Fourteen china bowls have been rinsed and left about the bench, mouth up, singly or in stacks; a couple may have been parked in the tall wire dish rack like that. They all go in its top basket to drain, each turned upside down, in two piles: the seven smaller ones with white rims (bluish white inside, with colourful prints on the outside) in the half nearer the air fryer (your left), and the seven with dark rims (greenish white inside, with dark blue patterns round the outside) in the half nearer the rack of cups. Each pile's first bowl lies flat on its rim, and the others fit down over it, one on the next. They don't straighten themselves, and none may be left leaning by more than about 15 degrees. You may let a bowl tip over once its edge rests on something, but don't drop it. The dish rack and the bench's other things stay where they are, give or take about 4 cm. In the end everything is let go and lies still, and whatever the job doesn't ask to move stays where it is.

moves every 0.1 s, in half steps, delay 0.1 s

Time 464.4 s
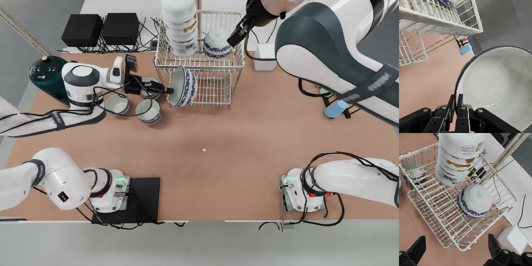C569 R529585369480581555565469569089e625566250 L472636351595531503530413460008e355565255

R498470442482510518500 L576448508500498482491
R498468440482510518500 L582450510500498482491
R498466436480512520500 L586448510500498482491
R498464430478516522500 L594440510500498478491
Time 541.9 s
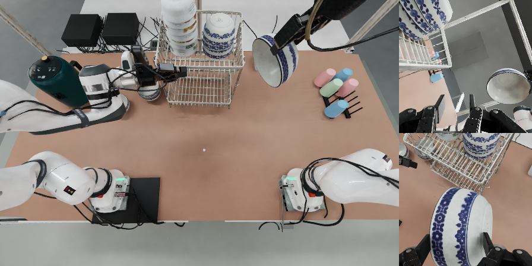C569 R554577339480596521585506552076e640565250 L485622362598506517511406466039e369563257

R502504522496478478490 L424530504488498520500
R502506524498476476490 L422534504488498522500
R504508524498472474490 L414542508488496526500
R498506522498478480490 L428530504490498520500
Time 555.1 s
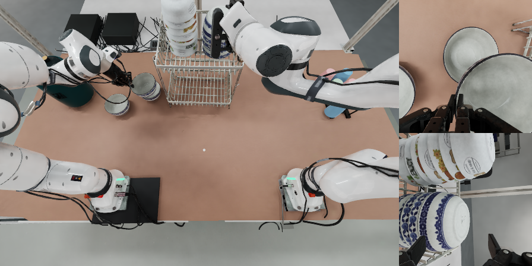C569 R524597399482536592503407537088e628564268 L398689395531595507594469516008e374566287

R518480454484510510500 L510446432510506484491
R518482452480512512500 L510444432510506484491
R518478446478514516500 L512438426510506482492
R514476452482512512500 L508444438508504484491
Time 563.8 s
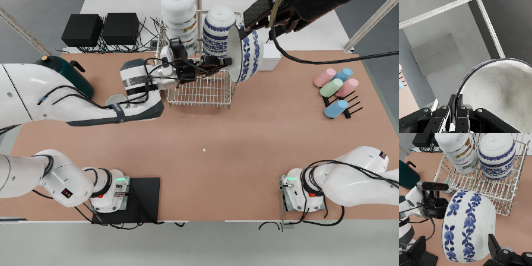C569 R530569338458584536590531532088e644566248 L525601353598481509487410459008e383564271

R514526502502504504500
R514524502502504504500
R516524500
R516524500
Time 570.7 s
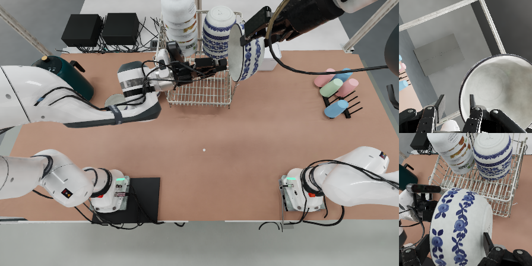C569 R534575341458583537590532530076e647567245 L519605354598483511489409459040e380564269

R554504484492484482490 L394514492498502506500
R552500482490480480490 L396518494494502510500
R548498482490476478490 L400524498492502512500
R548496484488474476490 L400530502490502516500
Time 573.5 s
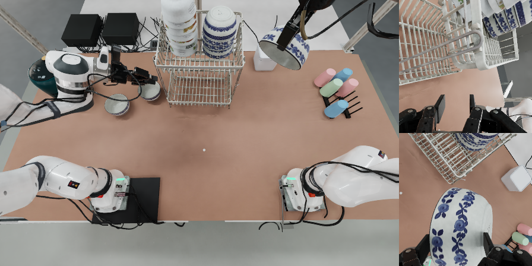C569 R561580351511597524562475575076e632564266 L447647372586549515551418476040e368564255

R480500522506474484490 L438544526486496520500
R474502528508474486490 L442546536486494520500
R472502536512472486490 L442550546486494524500
R472504542516470486490 L436556554486494528500
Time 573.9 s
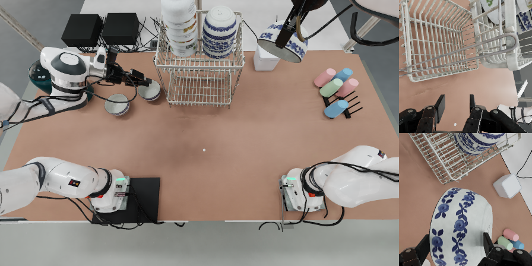C569 R560579355515594530552466579076e630564267 L437654374580559515561423480040e369563257

R476508532512474486490 L448546548486494522500
R474512532512474486490 L450548552486494522500
R472512534514472486490 L448554556486494524500
R468512542516470486490 L442560562484494528500
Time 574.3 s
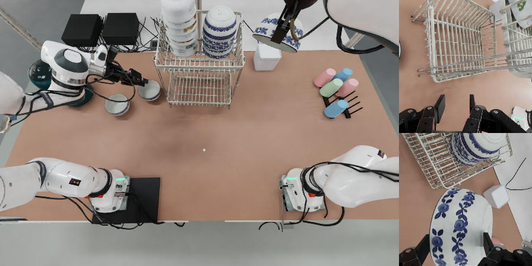C569 R557579362515591540542458580076e630564267 L429661380572568514570430483040e371563263

R474512532512474488490 L452550554486494522500
R474512534514474488490 L452552556486494522500
R470510538516472488490 L448556558486494524500
R466508544518470488490 L440562562486492528500
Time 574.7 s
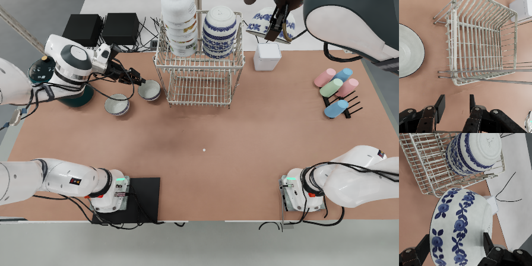C569 R553580369513586550530448580076e630564267 L421669387562578512579440487040e373564272

R474510532514474490490 L452550552486494524500
R472510534514474490490 L450552554486492524500
R468508540516474490490 L448556556486492526500
R464508550520472490490 L440562562486492528500
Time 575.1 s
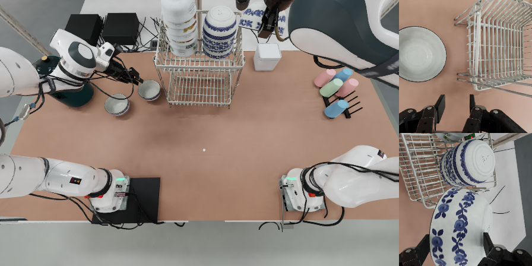C569 R548581375510581557521442578076e630564267 L415676393553584510585448491040e374565280

R472508540516476490490 L450552552488492522500
R470510546516476492490 L448556554488492522500
R464510550518476492490 L444558556488492526500
R456508560520472492490 L436564560486492528500
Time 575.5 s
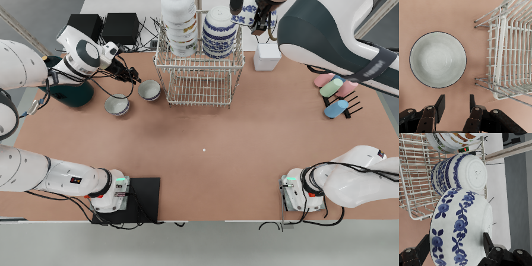C569 R542581383504574567511433573076e630564267 L407684400540591508591460494040e375567289

R464510550516478492490 L448552552488492524500
R458512558516478492490 L448558554488492522500
R450510566518476494490 L446564554488492524500
R440510578522472494490 L440570556488490526500
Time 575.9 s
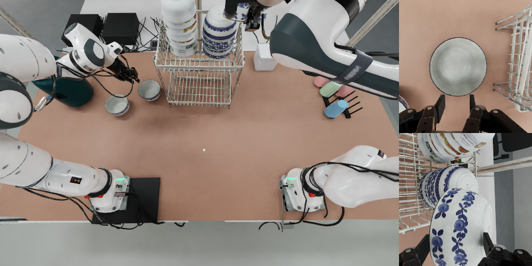C569 R537581390498568573504427568076e630564268 L401690406531595505595469496040e376570297

R438518584524472496490 L446576552490490524500
R440526582526476496490 L456578546490492520500
R448528572524480496490 L466574538492492516500
R458534558522484496490 L478564526494494512500
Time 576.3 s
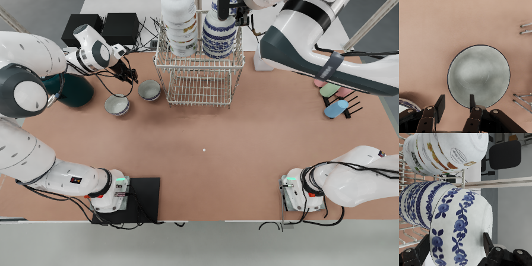C569 R528584403487557581495418556076e627565273 L394701412521598502598479499040e378575307

R468534544520490500490 L484550518494494510500
R476534534518494502490 L488540512496494508500
R482530526514496502490 L490530508496494508500
R488522518510498502490 L488522508496494506500
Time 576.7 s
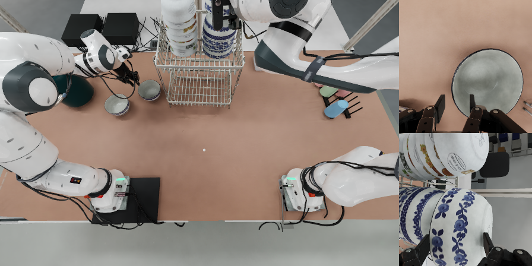C569 R524588408484549585492413549076e625565275 L394707413519598501598481499040e379578311

R492518516508498502490 L488516506496494506500
R496514514508500504490 L488512506496494506500
R496516514510500504490 L488510506496494506500
R498520514508502504490 L488508506496494506500
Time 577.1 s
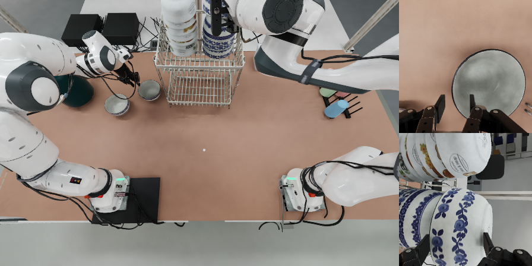C569 R523591409482545587492411544076e625565276 L394708414519598501598481500040e379579312

R498522512508502502490 L488510506496496506500
R498518512506502502490 L490508504498496504500
R496510510 L494508502
R496506508 L498504500
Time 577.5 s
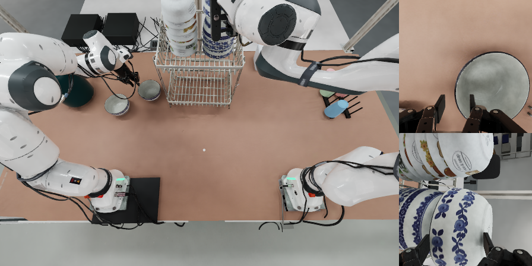C569 R523594410482542589492409541076e625565276 L392710415517599501599483502040e379579313

R496502508
R496500508
R496500508 L500496496
R496500508 L500496496
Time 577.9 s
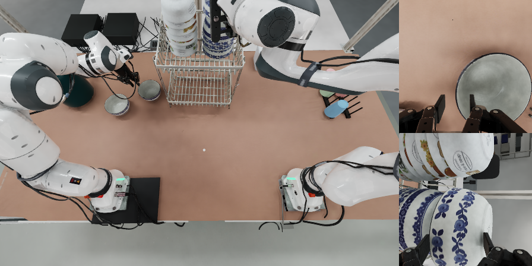C569 R523594410482541589493409541076e625565276 L392710415516599501599484502040e379580313

R496500506 L500498496
R496498506 L500498496
R496496504 L500498496
R496494502 L500498496
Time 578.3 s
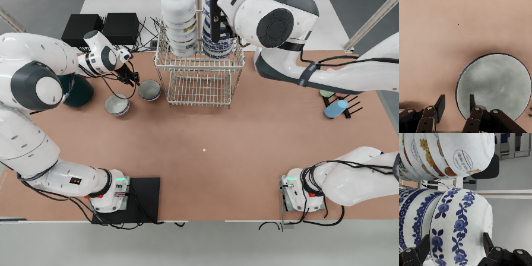C569 R523594411482541589493409541076e625565277 L392710415516599501599484502040e379580313

R496494502 L500498496
R496496502 L500496496
L500496496
L500496496
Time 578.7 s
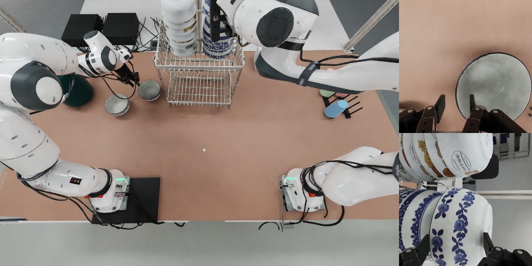C569 R522594411482541589493409540076e624565277 L392710415516599500599484502040e379580313

L500496498
L500496498
L500496498
L500496498
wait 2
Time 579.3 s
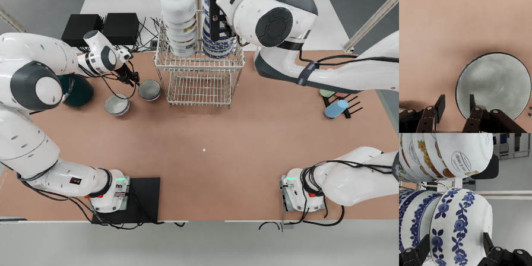C569 R522594411482541589493409540076e624566277 L392709415517599500599483502040e379580313

hold
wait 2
R504506498504500500490 L500514498
R504514498506500500490 L502524498
R504524496508500502490 L504538498
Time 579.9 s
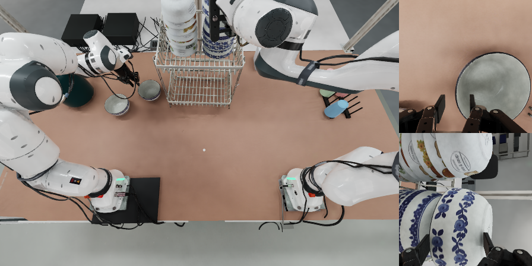C569 R522593411482540590493408539076e624566277 L392710414517599500599483502040e379580313

R504536494506498502490 L506550502
R504544492506498502490 L506556510
R504546490 L508560514
R504536490 L510550516
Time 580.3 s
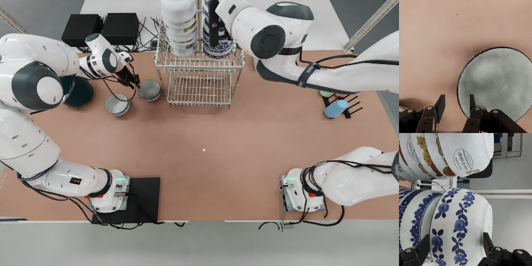C569 R522596412483535592494406534076e624566277 L392713412516599499599484503040e380580314

R504534490 L512542518
R502528490500498500490 L512532518
R502528490 L512526520
R502530490 L510522520
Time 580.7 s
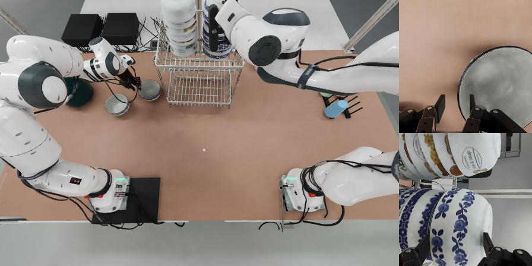C569 R522600412483534593494406533076e624566277 L392718412515599498599485503040e380582316

R504532490 L510520520
R504528490 L510518520
R506526490 L510518520
R506522490 L510518520
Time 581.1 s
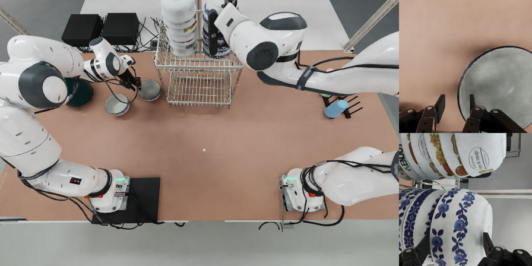C569 R522603411483533593494406533076e623566278 L392718412515599499599485503040e380582316

R506518490 L510516516
R504516490 L508512514
R504514492 L504506510
R504512492 L502500508
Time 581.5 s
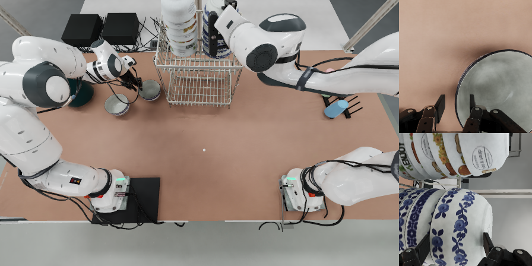C569 R522604411483533593494406533076e623566278 L393721414516599500599484502040e381584318

R504512492 L500496504
R504512492 L500496500
R504510492 L500496498
R504506492 L498498496
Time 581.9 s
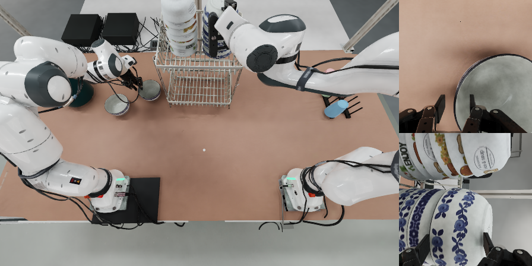C569 R522605411483534592494406534076e623566278 L394720415516599501599484502040e381584318

R504500494 L498498496
R504496494 L498498496
R504496494 L498498496
R504496494 L498498496
R504496494 L500498496
R504498494 L500498496
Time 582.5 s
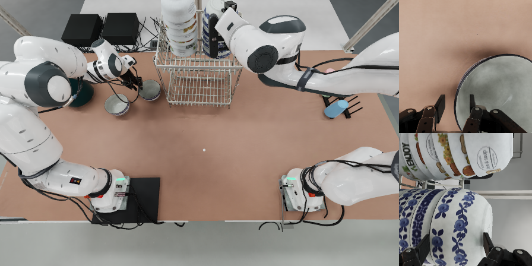C569 R522605411482534592494406534076e624566278 L393720415516599501599484502040e381584318

R504500496 L500498496
L502498496
L502498496
L500498496
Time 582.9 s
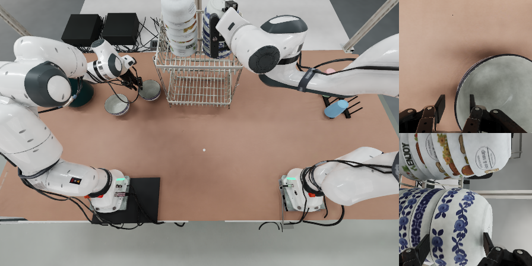C569 R523605410482534592494406534076e624566277 L393720415517599501599483502040e381584318

L500498496
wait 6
R498502500500500500514 L500498498500500500460
R498502500500500500513 L500498498500500500460
R498502500500500500513 L500498498500500500462
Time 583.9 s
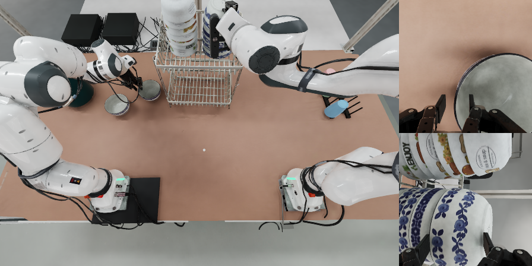C569 R523605410482534592494406534078e624566277 L393720415517599500599483502029e381584318

R498502500500500500509 L500500498500500500479
L500500498500500500495
hold
hold
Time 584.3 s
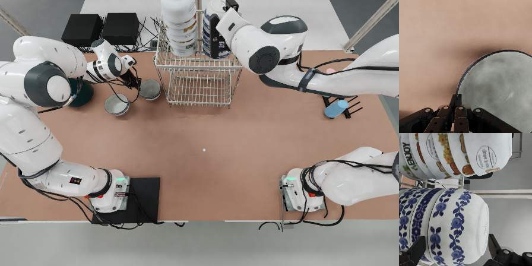C569 R523605410482534592494406534089e624566277 L393720415517599500599483502004e380584318

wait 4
R500500496 L500488500
R502500492 L500478502
R504494482 L500452500
R508488472 L500430500
R512466460 L506404484502500494496
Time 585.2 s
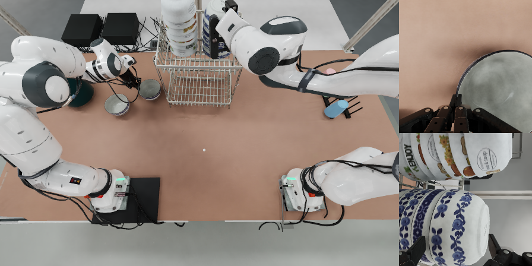C569 R522605409482534592494406534089e625565276 L394718414517599500598483502004e380583317

R516448452 L508388468504502488496
R520430444496504504500 L518382438506502478496
R522422440492506504500 L528380414510504468496
R522434442486508506500 L530396404510504464496
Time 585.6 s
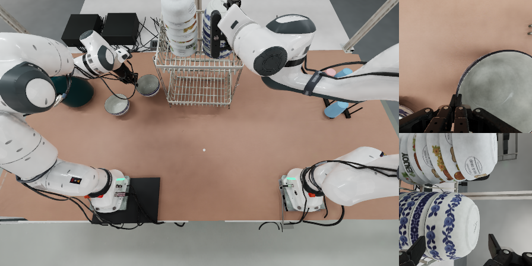C569 R523597404481533592497406533089e627565272 L396704411524597502597476500004e378576308

R520450446484510508500 L530410404510504466496
R518466452482512510500 L528420410510504468496
R514482464484508506500 L522440436508502476496
R510490466482510508500 L524442442508502476496
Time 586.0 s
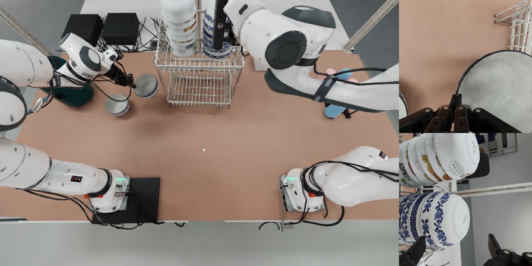C569 R525587395483537591506408538089e632564266 L401691396543590506591458496004e374567290

R510490464478512512500 L526438442508502474496
R508488460476514516500 L530430438510502470496
R504486466480510512500 L522438450508502476496
R504482464480510514500 L520434448508502476496
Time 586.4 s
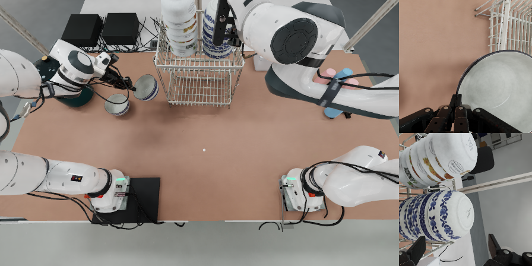C569 R526586391485542589515412544089e633564264 L405685388552585508585448493004e373565281

R504482462478512516500 L522428444510502474496
R504482458476514518500 L526422438510502468496
R500484466480510516500 L520432450508500474496
R498484464478512518500 L518430448508500472496
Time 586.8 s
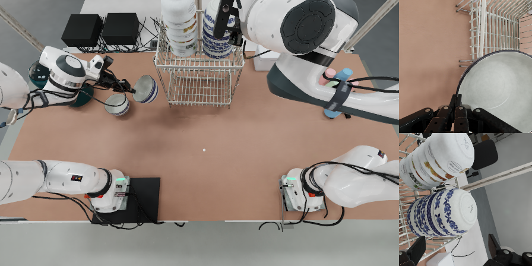C569 R527584386487548587525417550089e635564262 L408678379562578510578439489004e371563270

R498486462476512520500 L522426446510500472496
R500484456474514522500 L526420440510500468496
R498484462478512518500 L520430452510500472496
R498484460478512518500 L522426448510500472496
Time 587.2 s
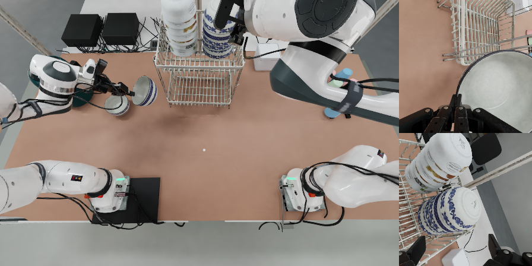C569 R528581381487554583536425555089e635564260 L412671370571569511570430486004e369563259

R496484458476512520500 L524422446510500470496
R496484454474514524500 L530414440510500466496
R494486462478510518500 L524426456508500472496
R496486458478510520500 L534422460510500472496
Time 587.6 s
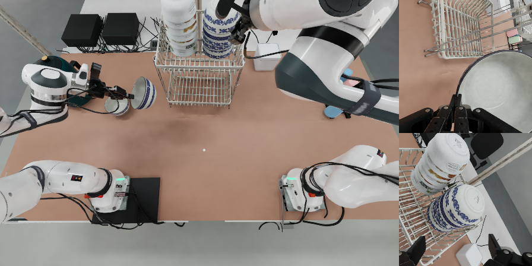C569 R529579376488560579547434558089e636564259 L415664361580559512560422482004e368565248

R496486452474512522500 L544420464510500470496
R496484448472514524500 L554416466508500470496e490522432
R496480444472514524500 L568418474508500472496e488520444
R494478444472514526500 L578418484508500474496
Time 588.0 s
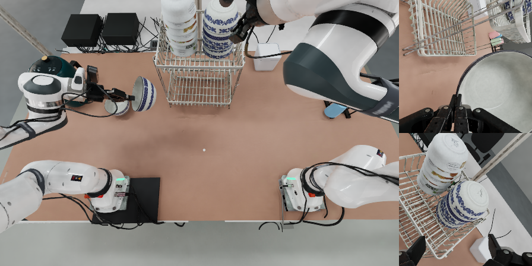C569 R530576369486566574560446559089e637564258 L422655354587547514549416478004e366568238

R494480444470514526500 L588420490508500476496
R492486456476508518500 L568436496504502482496
R492486458478508518500 L568440502504500482496
R490488454476508520500 L572440508504500482496
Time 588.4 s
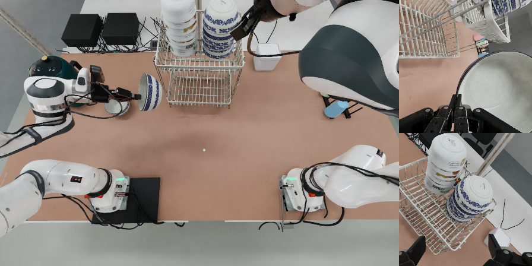C569 R531573364485571569569458559089e638564258 L432649351591539514542413475004e366569234

R490486448474510524500 L584434512504498482496
R492486454478506518500 L572444512504498486496
R492484452478508520500 L574442514504500486496
R492484450476508520500 L578434516504500484496
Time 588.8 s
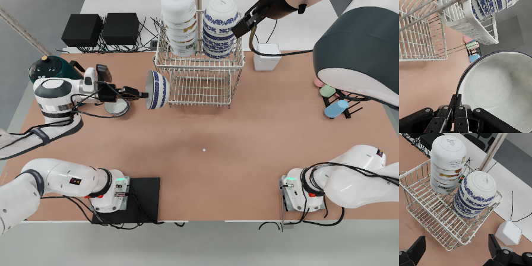C569 R531571359482575564576469557089e639564257 L442645351594533514535410473004e365569234

R492484444472510524500 L588428520504500482496
R492486452476506520500 L576436520502500486496
R492484452476506520500 L580438522502500486496
R492482452476508522500 L584438526502500484496
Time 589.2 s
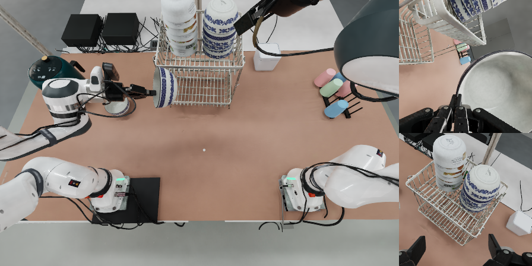C569 R532568354478578559582482554089e640564256 L452639350596526514529409470004e364569235

R494482448474510524500 L596436528502500482496
R494484456478506520500 L582446528502500486496
R496482456476506520500 L588448530500502486496
R496482452476506522500 L592446532500502484496
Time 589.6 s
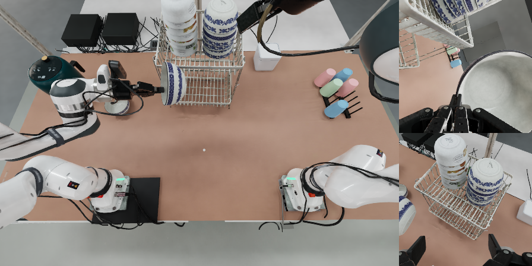C569 R532566348474580554587495549089e641565254 L463632349597519514523408468004e364568237

R496480448474508524500 L602440532502502482496
R494482456478506520500 L588450530500500486496
R496482456478506520500 L592450530500502486496
R494484454476506520500 L594448530500502486496
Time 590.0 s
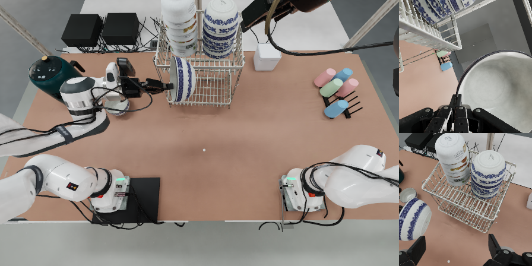C569 R533563343469582549590509543089e643565253 L474627349598512513516407465004e365567242

R494484452474508522500 L604440530500502484496
R494486460478504518500 L590448530500500486496
R494492466482502516500 L596448528500500486496
R494498472482502516500 L598448528500502484496
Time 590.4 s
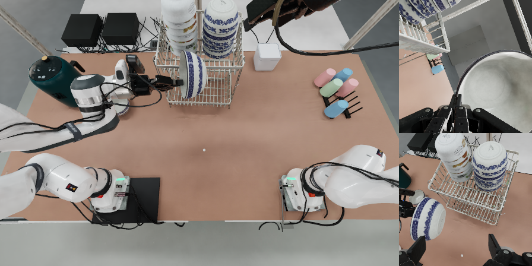C569 R533562339465582544591519537089e644565252 L484622350599506513510407463004e368565246

R494504474482502516500 L608442526500502482496
R494508476484500512500 L594450528498502486496
R494514482488498510500 L596450528498502486496
R494518486490496508500 L600448528500502484496
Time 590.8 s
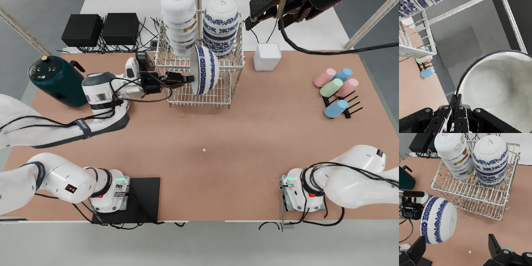C569 R533562337462583541591526532089e645566251 L494616350599499511504408462004e371564251

R492522490492496508500 L608442528500500482496
R490518492494496508500 L596452526500502486496
R490512490494494508500 L596454526498502486496
R492506488494494506500 L592456526498502486496
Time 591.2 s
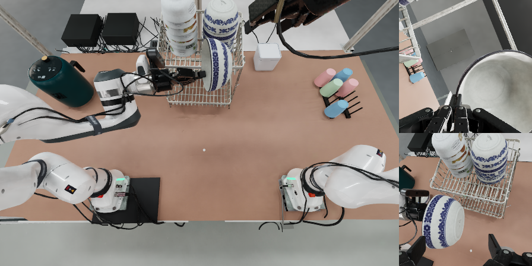C569 R533564337462583540591527531089e646566251 L505611350599493510497409460004e374563257

R492502488494494506500 L588456528498500486496
R492500488494494506500 L582458524498500488496
R492500488494494506500 L570466524498500490496
R494500490496494506500 L562468524498500490496
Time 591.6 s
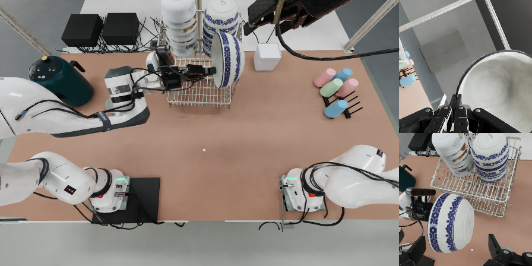C569 R533565337461583539591528530089e646566250 L514607350599488510493409458004e378563262

R496500496500494504500 L554472524496500492496
R500500498 L550472522496500492496
L548474522496500492496
L548474520496500492496
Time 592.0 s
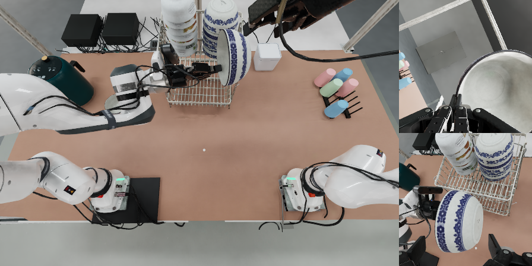C569 R532565336458583537590531531089e647566250 L518605351598485509490410458004e380563265

L548476520496500494496
L548476520496500494496
L544478520496500494496
L538480520496500494496
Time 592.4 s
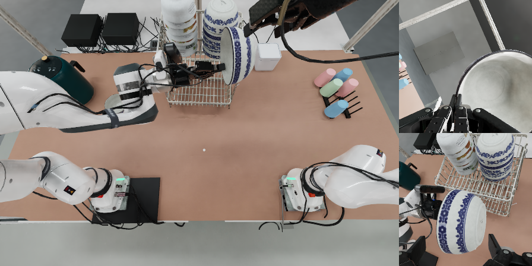C569 R532565336458583537589531533089e647566249 L520604351598483509489410457004e381564267

L532484520496500496496
L530484520496500496496
L528484520496500496496
L528484518496500496496
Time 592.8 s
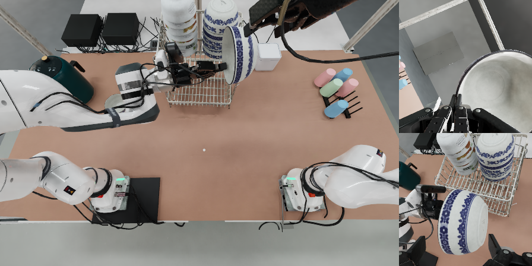C569 R532565336458583537589531533089e647566249 L522603351598483509488410457004e382564268

L526486518
L518488516
L510490512
L502494506
